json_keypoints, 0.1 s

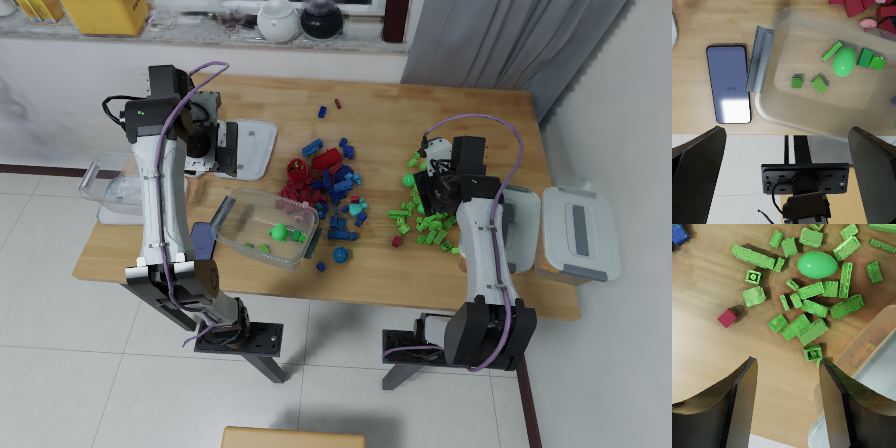R 299 -228 201, 60 15 -79, 37 -92 11, 44. L 281 270 310, 50 -2 -87, -2 -100 1, 87. Camera -197 -21 930, 50 3 -87, 6 -100 0
{"right": {"points": [227.2, -245.3, 295.1, 287.4, -198.3, 197.2, 311.3, -257.0, 204.4]}, "left": {"points": [221.3, 271.8, 414.2, 279.8, 216.5, 310.4, 281.6, 323.4, 309.5]}}

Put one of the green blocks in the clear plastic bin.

{"right": {"points": [241.1, -227.9, 232.7, 302.9, -169.5, 142.4, 338.7, -219.2, 156.7]}}
